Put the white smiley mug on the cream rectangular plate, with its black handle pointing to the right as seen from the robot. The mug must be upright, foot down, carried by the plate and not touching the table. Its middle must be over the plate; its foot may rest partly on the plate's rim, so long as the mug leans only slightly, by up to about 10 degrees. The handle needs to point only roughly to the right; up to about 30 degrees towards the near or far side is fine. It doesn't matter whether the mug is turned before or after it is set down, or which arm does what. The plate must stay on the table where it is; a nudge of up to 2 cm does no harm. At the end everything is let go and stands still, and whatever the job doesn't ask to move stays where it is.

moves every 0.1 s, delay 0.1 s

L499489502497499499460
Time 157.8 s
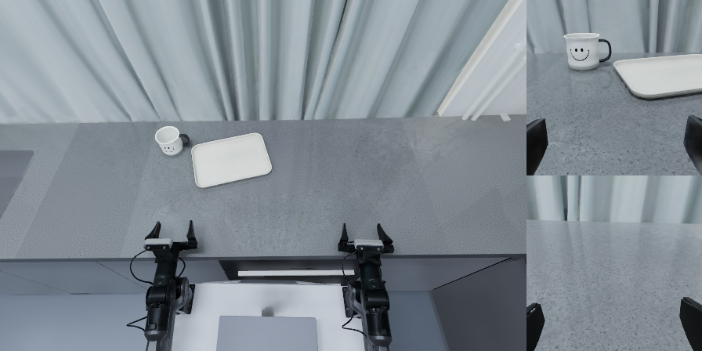C557 R576713340506513599600494495100 L425712341497510599600501503100

L498477505495499498460
L497457512491498496460
L495439519491497495474
L492434529490496494487
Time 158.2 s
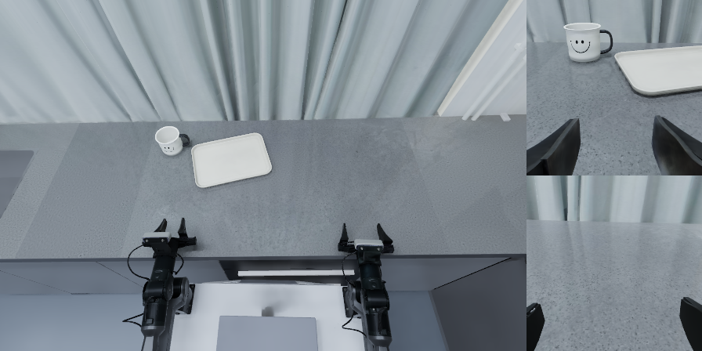C557 R576713340506513599600494495100 L425707343495521598600499505048

L490437536489495493500
L488444543489495493500
L487449548489495492500
L488459546491496493500
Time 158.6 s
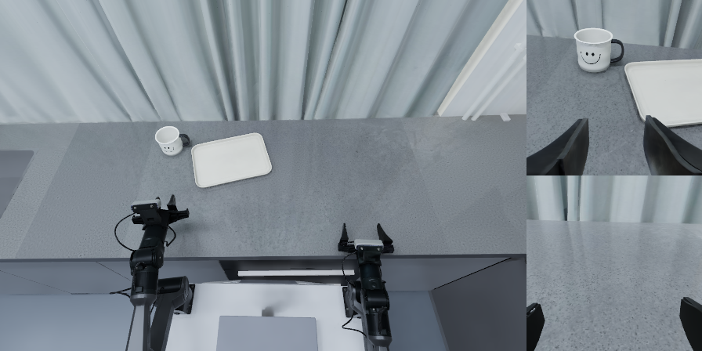C557 R576713340506513599600494495100 L421690355491536593599495512041

L490466543493496494500
L491470539494496495500
L490474539495495495500
L489477539495495496500
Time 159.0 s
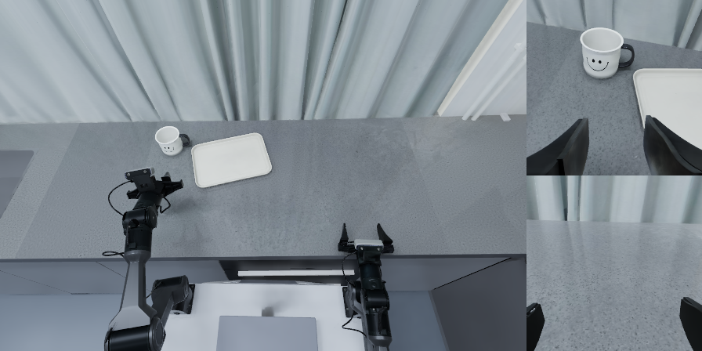C557 R576713340506513599600494495100 L417684371488550586598491519040

L489477538496495496500
L489480538496495496500
L488483538496495497500
L487484536497495497500
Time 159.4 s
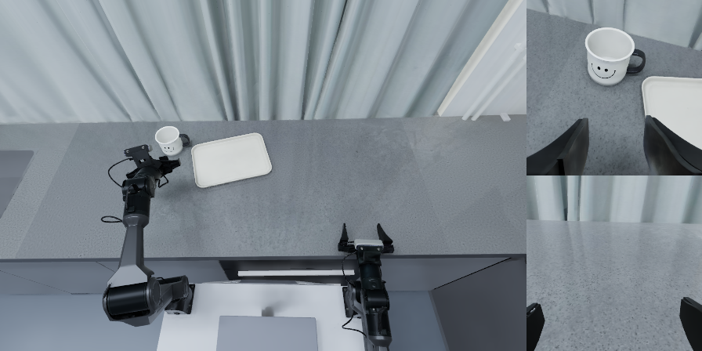C557 R576713340506513599600494495100 L413684385486560579596489525040

L486486535497494497500
L486487533498494497500
L485487532498494498500
L485489530498494498500
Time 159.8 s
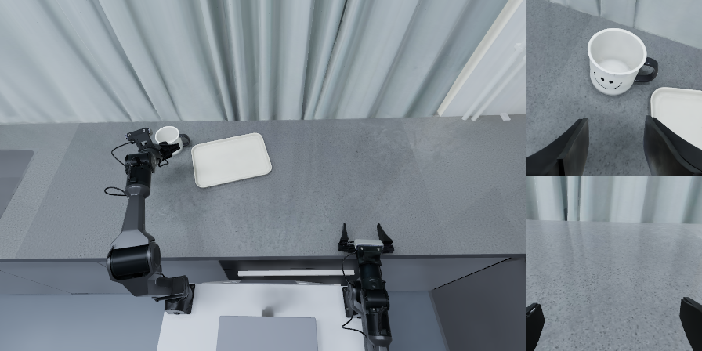C557 R576713340506513599600494495100 L408688399484568572594488532040

L484490529498493498500
L485490527499493498500
L485490523500493498500
L487487518501494499500
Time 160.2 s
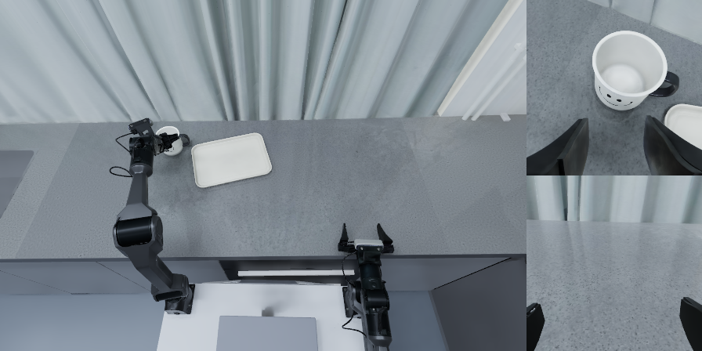C557 R576713340506513599600494495100 L403696412482575564591489539040

L489482513501495500500
L491478509502496500500
L493473505504496500500
L495470501505497501500
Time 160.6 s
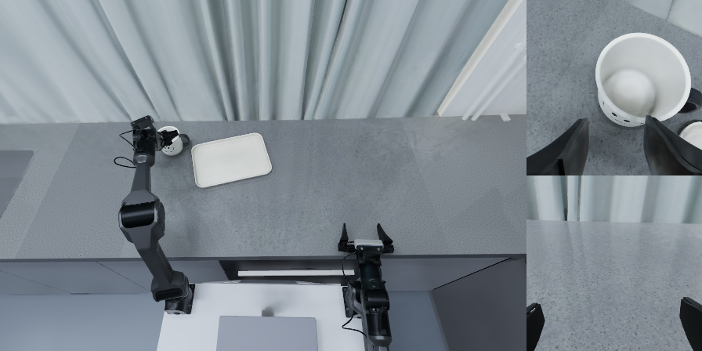C557 R576713340506513599600494495100 L399704419480579558589490544040

L496468499505497501500
L496466498505497501500
L497465497505497501500
L497465497505498501500
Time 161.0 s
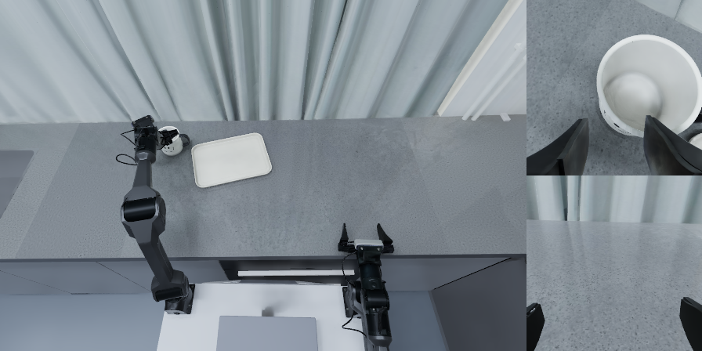C557 R576713340506513599600494495100 L398707422480580556588490546040

L497465497505498501500
L497463496506498502500
L498461494506498502500
L499459493507498502500
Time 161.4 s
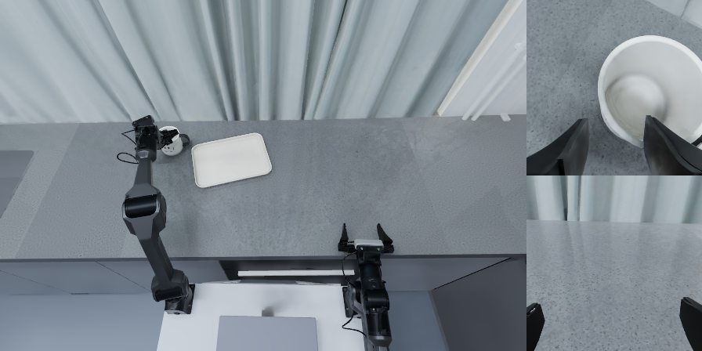C557 R576713340506513599600494495100 L397709424479581554588491547040

L500457492507499502500
L500457492507499502500
L500456492507499502500
L501457492507499502500
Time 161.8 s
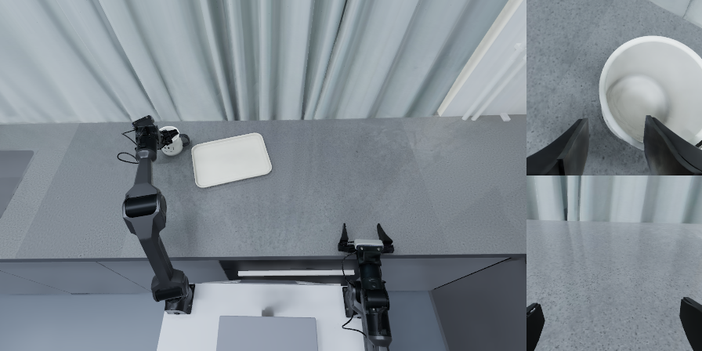C557 R576713340506513599600494495100 L397709424479581554587491548040

L501460492507499502500
L500468494506499501500
L500481496503500501500
L500493498
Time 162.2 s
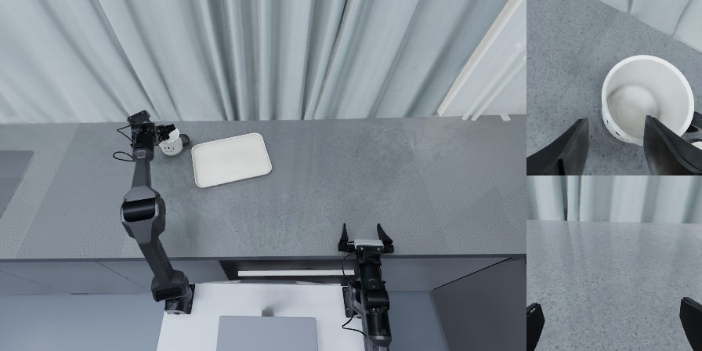C557 R576713340506513599600494495100 L397700422477578558587489548040

hold
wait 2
L496510508
L491519515
L487529523
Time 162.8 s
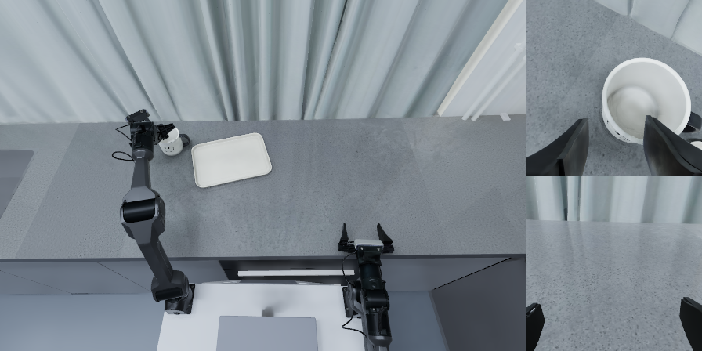C557 R576713340506513599600494495100 L396699423477578558587489548040

L486535527
L488533525
L491527522
L493519517
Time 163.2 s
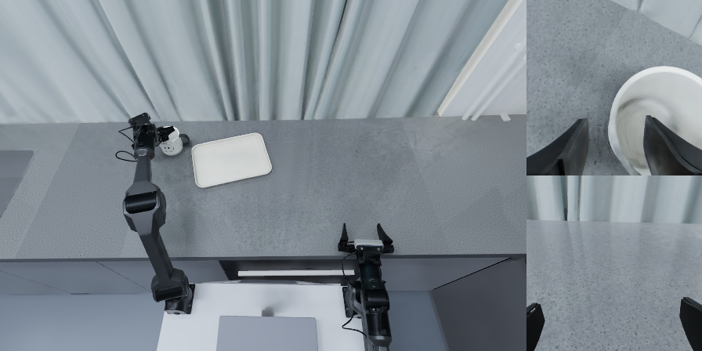C557 R576713340506513599600494495100 L391711429476579557587491549040

L495513515503501499500
L498506510503501499460
L500501507503500499460
L501498504502500499476
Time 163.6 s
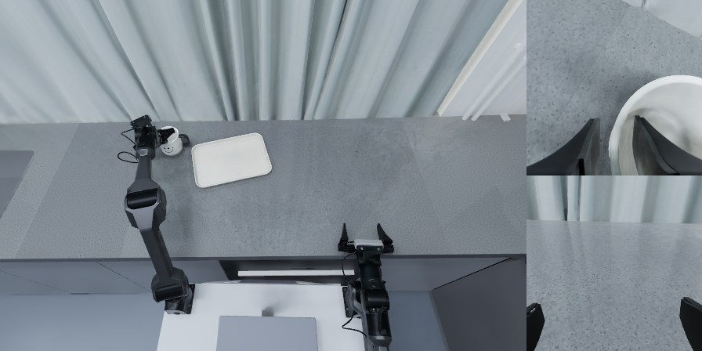C557 R576713340506513599600494495100 L390716433477578558587490548018

L501500503501500499490
L501499502501500499490
L501499502501500499490
L501492502
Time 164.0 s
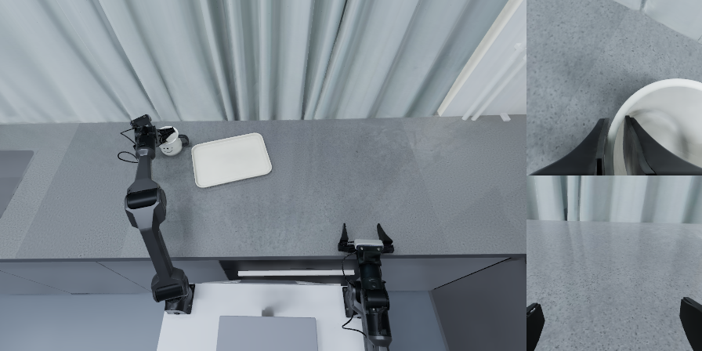C557 R576713340506513599600494495100 L390716433477578558587490548011

L501485502
L501475500
L501467500
L501474499
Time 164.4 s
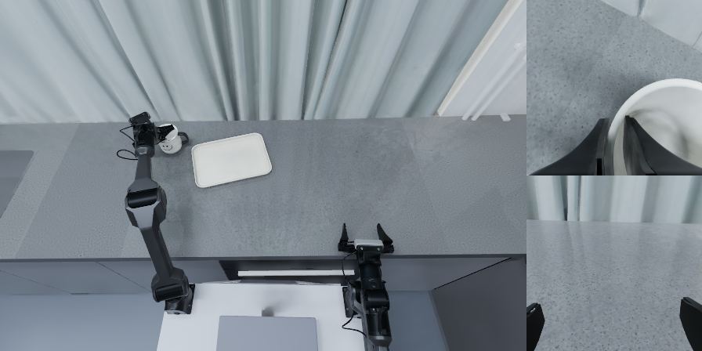C557 R576713340506513599600494495100 L390712434477578558587489548011

L501485499
L501495498
L500497499
L500497499
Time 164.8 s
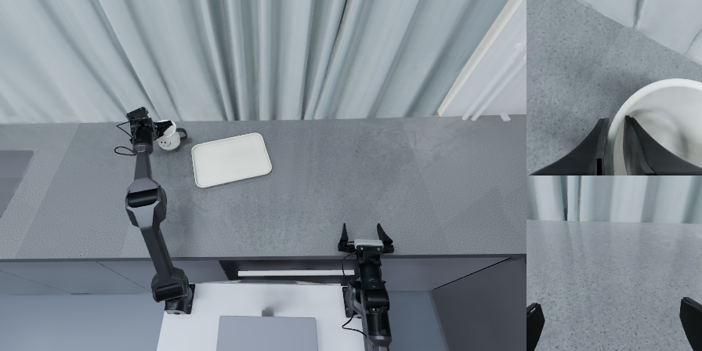C557 R576713340506513599600494495100 L390707434477578558587489548011

L500497499
L501497500
L501497500
L501497500
L500497500
L500497500
L500497500
L500498500
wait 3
L512499497500501501490
L524499494500502500490
L535500491501503500490
L542501491501503501490
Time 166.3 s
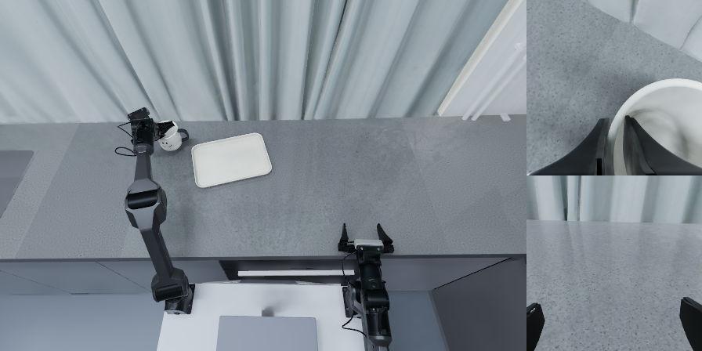C557 R576713340506513599600494495100 L393706432479578558587489547011

L541502492501503501490
L541503492
L541504491500502501490
L542505490500502501490
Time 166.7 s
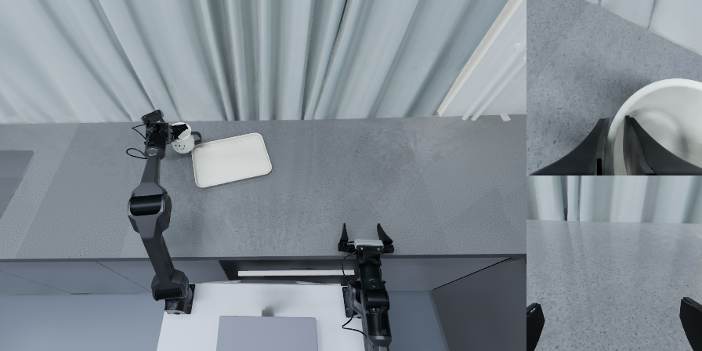C557 R576713340506513599600494495100 L408705428481578560589488544011

L528505494
L528506494500502501490
L531507493499502501490
L538508491499503502490
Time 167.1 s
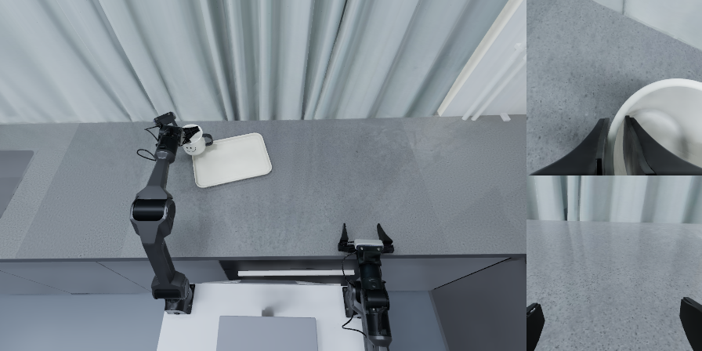C557 R576713340506513599600494495100 L419704425482577561590488542011

L529508494
L529508493
L531509492499502502490
L533510492499502502490
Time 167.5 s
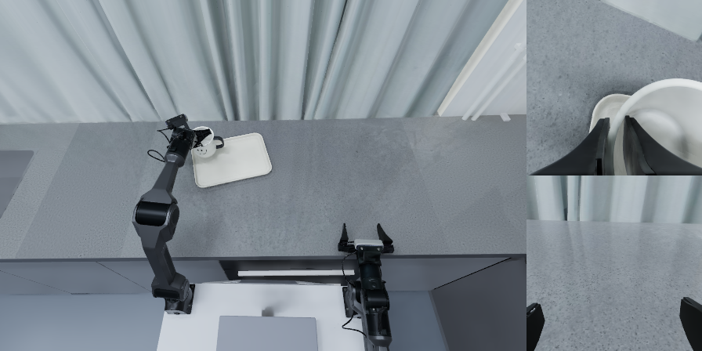C557 R576713340506513599600494495100 L430704422484577562591488539011

L534512491498503502490
L530514492498502502490
L525516493498501503490
L515514496498500503490
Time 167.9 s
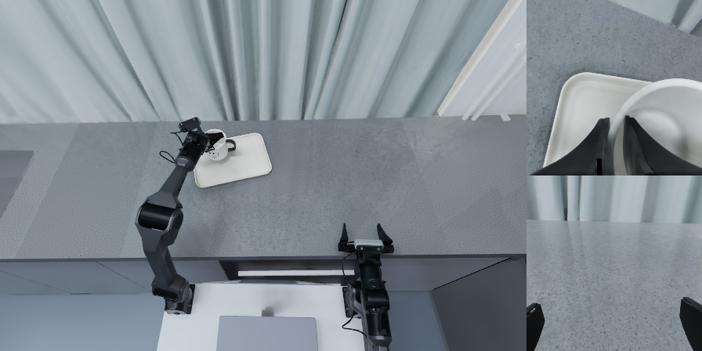C557 R576713340506513599600494495100 L442705419487577563592486536011

L509517497498500504490
L505520498498500504490
L505522498498501504490
L505520499498501503490
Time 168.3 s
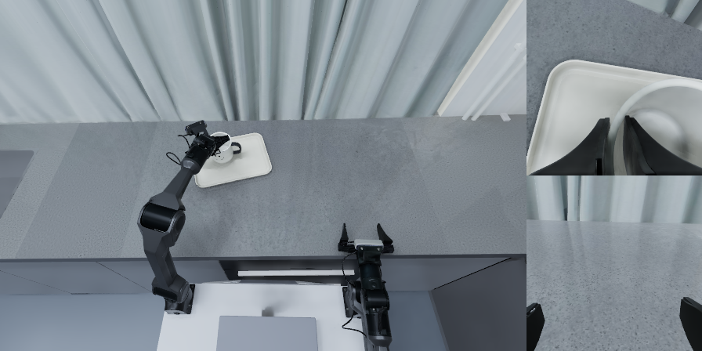C557 R576713340506513599600494495100 L446707417486577562592487536011

L503517500499501503490
L501517501499500504490
L499518501498500504490
L498519500498500504490
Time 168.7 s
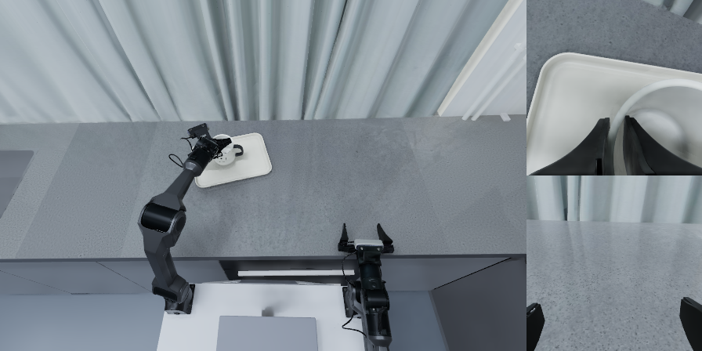C557 R576713340506513599600494495100 L447709417487577563592486536011

L498520500498501504490
L498519500498501504490
L498515501498501504490
L498512501498500504490
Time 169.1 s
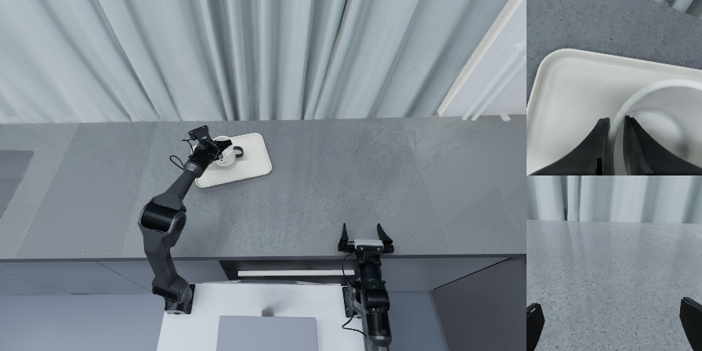C557 R576713340506513599600494495100 L448712417487576563592486536011

L498512501497500504490
L498512500497500504490
L498512500497500504490
L498511500497500503490
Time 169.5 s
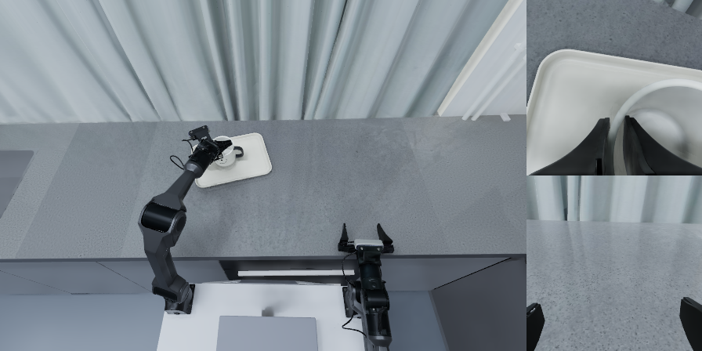C557 R576713340506513599600494495100 L448712417487576563593487535011

L498509500498500502490
L499506499
L499503499
L499502499
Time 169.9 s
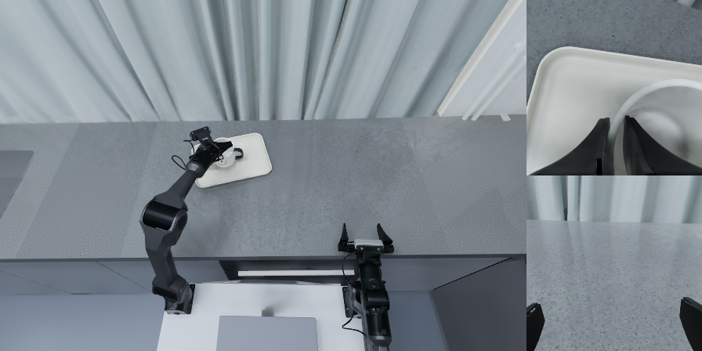C557 R576713340506513599600494495100 L447714417485577562593489536011

hold
hold
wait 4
L500500500500500500523
L500500500500500500523
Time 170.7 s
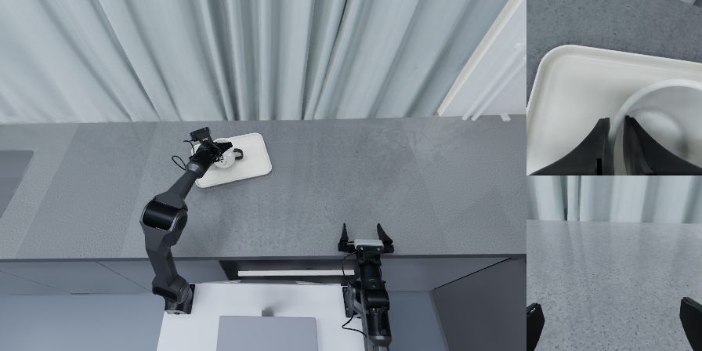C557 R576713340506513599600494495100 L447714417485577562593490536013

L500500500500500500517
hold
hold
hold
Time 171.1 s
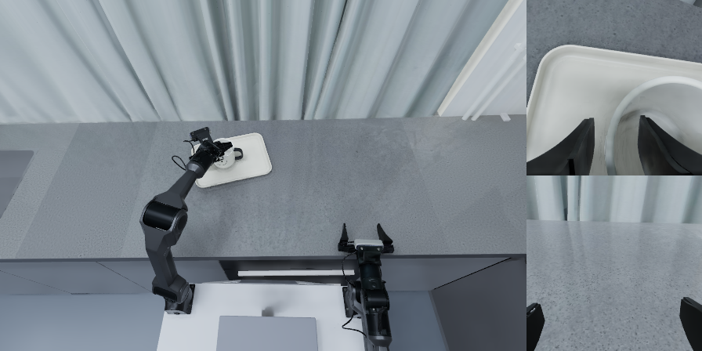C557 R576713340506513599600494495100 L447714417485577562593490536032

hold
L502491496
L503481492
L506467484
L510455478
L512452473
L513453470
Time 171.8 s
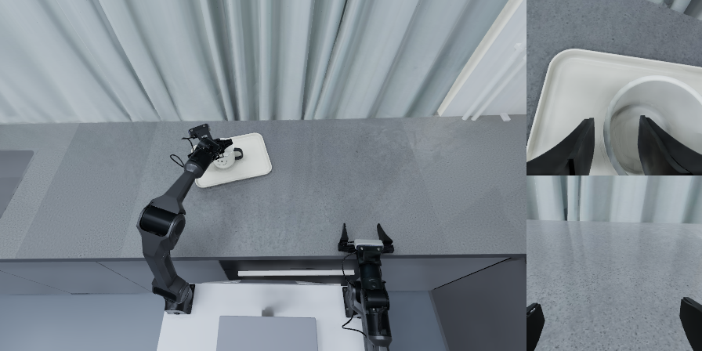C557 R576713340506513599600494495100 L449704413485577562593489536032

L510464474
L508474479
L505487487
L503496494
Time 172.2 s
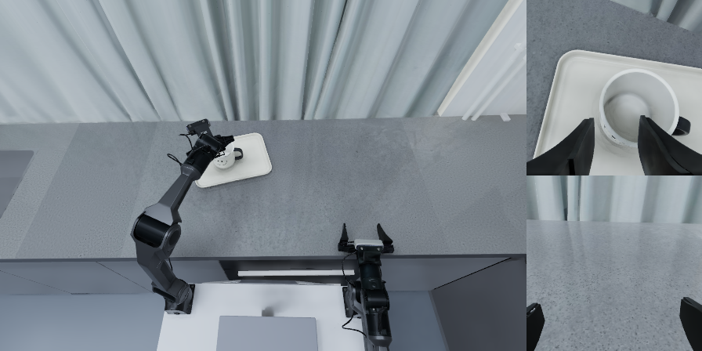C557 R576713340506513599600494495100 L452692405485576563593489536032

L501500498
hold
hold
hold
hold
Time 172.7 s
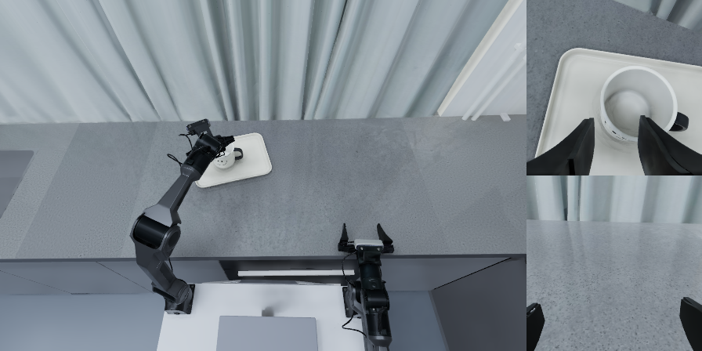C557 R576713340506513599600494495100 L452691404485577562593489536032

hold
hold
hold
hold
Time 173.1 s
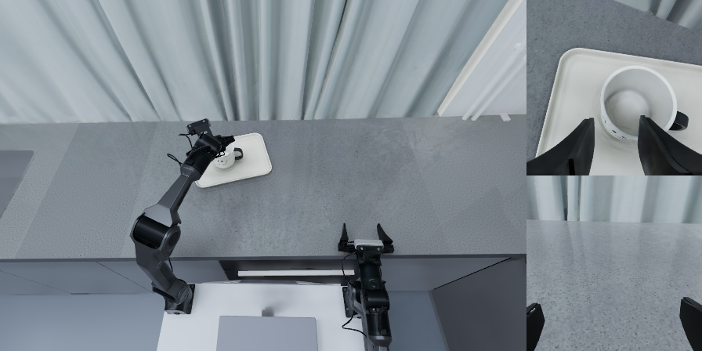C557 R576713340506513599600494495100 L452691404485577562593489536032

hold
hold
hold
hold
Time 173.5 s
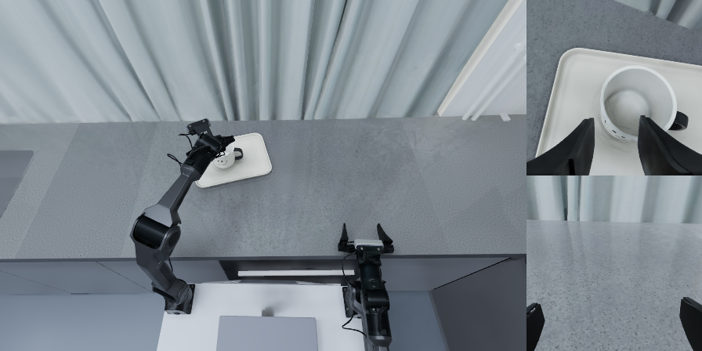C557 R576713340506513599600494495100 L452691404485577562593489536032

done
